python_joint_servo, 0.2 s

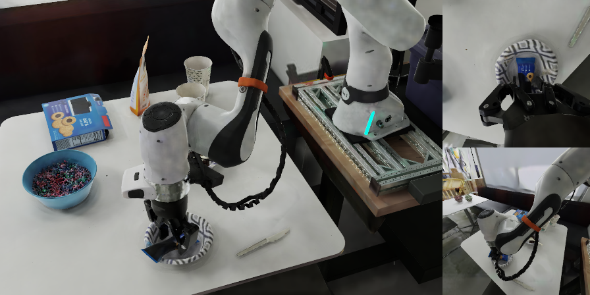R joints 3 46 24 -95 -24 136 8, 621 274 31, 0 0 -100, -50 87 0, 56. Camera 737 934 852, -25 -73 -64, -95 32 1
arm.servo_j([0.057, 0.797, 0.410, -1.653, -0.427, 2.369, 0.132])
arm.gripper.move(0.056)

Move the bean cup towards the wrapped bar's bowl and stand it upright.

arm.servo_j([0.046, 0.750, 0.427, -1.661, -0.405, 2.330, 0.119])
arm.gripper.move(0.055)
